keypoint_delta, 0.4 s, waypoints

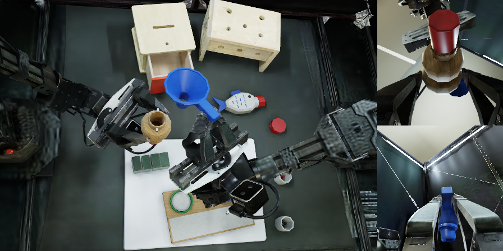R 106 441 171, -17 -91 37, 77 11 63, 14. L 34 554 192, 72 -53 -44, 52 1 85, 52. Camera 863, 16 93 33, 99 -17 0

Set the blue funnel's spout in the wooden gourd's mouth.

R469498502518491472498485455 L500500500494500490506500510
